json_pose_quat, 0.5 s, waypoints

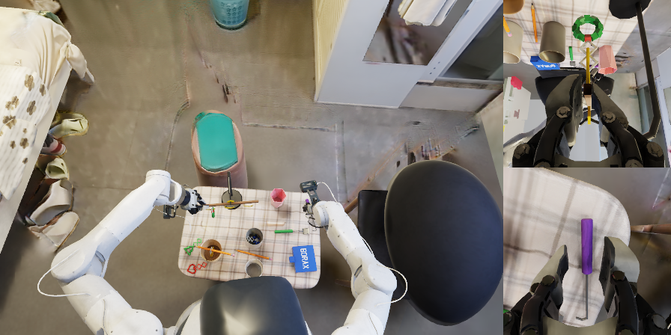R 564 -245 35, 45 15 -88, 32 -95 0, 33. L 455 198 246, 8 -50 -87, 99 15 0, 8. Camera 77 6 1433, 42 2 -91, 7 -100 2
{"right": {"position": [0.564, -0.245, 0.035], "rotation": [0.038, -0.957, -0.155, -0.240], "gripper": 0.033}, "left": {"position": [0.455, 0.198, 0.246], "rotation": [0.197, 0.628, 0.734, -0.169], "gripper": 0.008}}

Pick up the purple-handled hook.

{"right": {"position": [0.572, -0.244, 0.019], "rotation": [0.036, -0.956, -0.153, -0.247], "gripper": 0.034}, "left": {"position": [0.454, 0.199, 0.246], "rotation": [0.199, 0.629, 0.733, -0.167], "gripper": 0.000}}
